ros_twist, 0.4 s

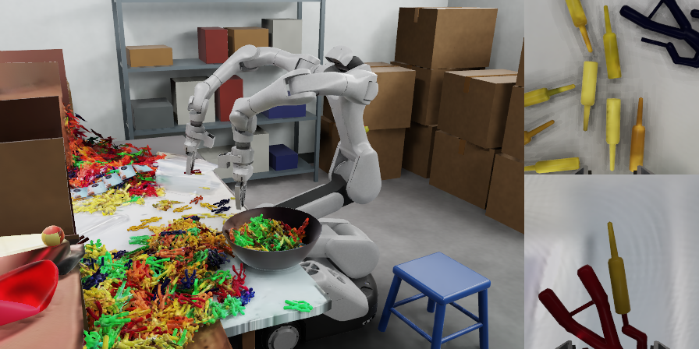R 532 -458 47, 13 -19 -97, 49 86 -10, 41. L 442 53 59, 4 -3 -100, -59 -80 0, 22. Camera 975 1743 833, -33 -88 -34, -94 35 0

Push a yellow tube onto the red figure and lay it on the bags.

right_twist: {linear: {x: -0.001, y: 0.000, z: 0.020}, angular: {x: 0.01, y: -0.01, z: 0.00}}
right_gripper: {position: 0.051}
left_twist: {linear: {x: 0.000, y: 0.001, z: -0.001}, angular: {x: 0.00, y: 0.00, z: 0.00}}
left_gripper: {position: 0.024}
